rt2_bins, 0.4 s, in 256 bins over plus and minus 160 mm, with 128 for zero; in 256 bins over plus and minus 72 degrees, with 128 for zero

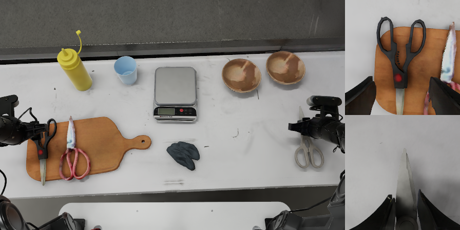R 308 -406 47, 48 5 -88, -1 -100 -6, 23. L 250 410 123, 21 5 -98, 19 -98 -1, 58. Camera -3 -4 863, 39 1 -92, -1 -100 -1

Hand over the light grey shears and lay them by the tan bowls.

0 126 127 119 128 129 128 255 127 128 128 128 128 128 101
